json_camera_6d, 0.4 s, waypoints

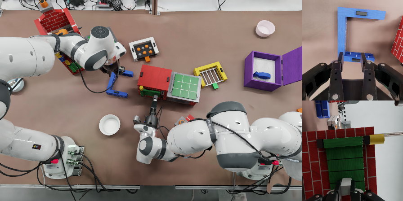R 26 -14 1025, 18 -93 31, 2 -31 -95, 19. L -211 -142 1022, -4 35 93, 99 13 0, 36. Camera 1063, 0 -32 -95
{"right": {"position": [0.026, -0.014, 1.025], "rotation": [-0.983, -0.179, 0.036, 0.022, -0.312, -0.950], "gripper": 0.019}, "left": {"position": [-0.211, -0.142, 1.022], "rotation": [0.126, -0.926, 0.355, 0.991, 0.133, -0.005], "gripper": 0.036}}

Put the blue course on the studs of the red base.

{"right": {"position": [0.026, -0.014, 1.025], "rotation": [-0.984, -0.177, 0.036, 0.021, -0.312, -0.950], "gripper": 0.000}, "left": {"position": [-0.246, -0.136, 1.096], "rotation": [0.205, -0.924, 0.322, 0.979, 0.196, -0.061], "gripper": 0.036}}
